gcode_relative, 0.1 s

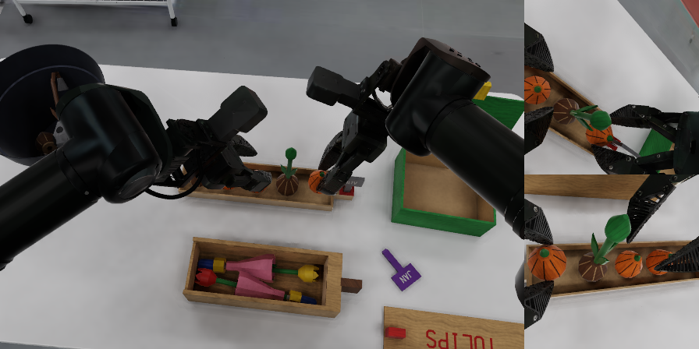R 520 -99 59, -22 39 -90, 96 -8 -27, 44. L 523 16 90, 38 -45 -81, -80 -59 -5, 43. Camera 151 -25 831, 43 4 -90, 10 -100 0

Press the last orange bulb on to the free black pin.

T1 G91 G1 X0.7 Y-0.3 Z-0.4 A0.0 B0.0 C0.0 S0.0
T2 G91 G1 X0.0 Y0.0 Z0.0 A0.0 B0.0 C0.0 S44.3
